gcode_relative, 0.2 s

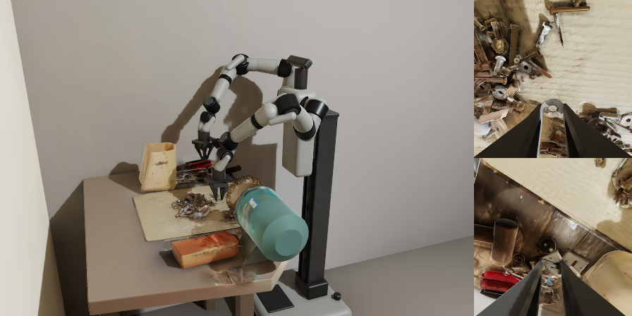R 426 -92 132, 0 1 -100, 88 48 0, 21. L 442 174 44, 0 0 -100, -100 -2 0, 22. Camera 918 1698 806, -32 -88 -34, -94 34 0

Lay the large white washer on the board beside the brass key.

T1 G91 G1 X0.0 Y0.0 Z0.0 A0.0 B0.0 C0.0 S21.4
T2 G91 G1 X-31.0 Y-5.1 Z-0.5 A0.0 B0.3 C0.0 S12.2
